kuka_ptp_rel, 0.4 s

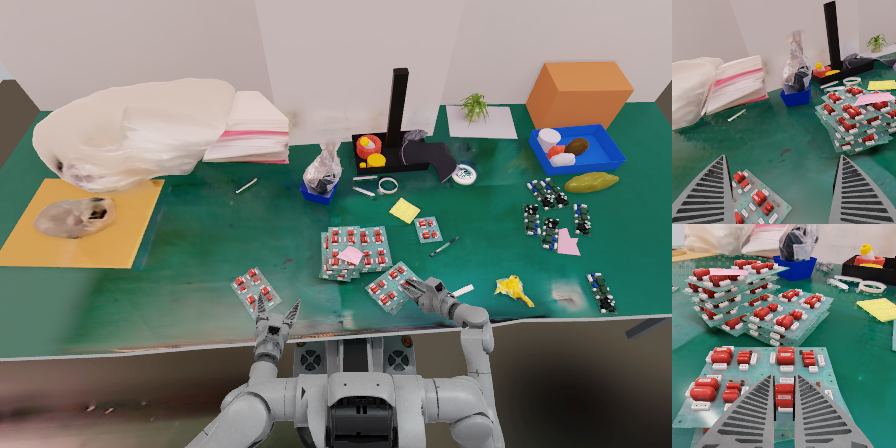R joints -107 -18 17 -130 -5 -43 55, 480 -195 55, 65 53 -55, 63 -78 0, 21. L joints 168 44 -23 -167 -27 19 34, 362 251 197, 93 -1 -36, -12 -96 -26, 119. Camera -158 26 1384, 57 3 -82, 1 -100 -3

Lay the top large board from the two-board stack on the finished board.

R: PTP_REL {A1 -1.40, A2 -0.07, A3 2.16, A4 -1.80, A5 0.50, A6 -0.40, A7 1.36}
R: GRIP(14.3)
